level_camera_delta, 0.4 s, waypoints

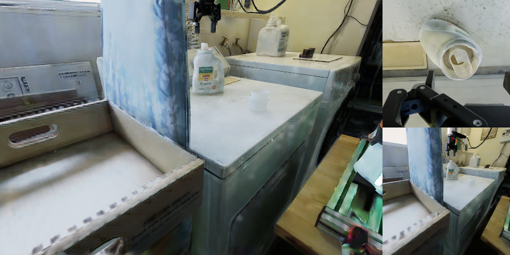R 58 12 849, -1 100 2, -75 1 -66, 88. Camera 258, -1 46 89, 100 2 0

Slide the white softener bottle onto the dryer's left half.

R501571509497498499500
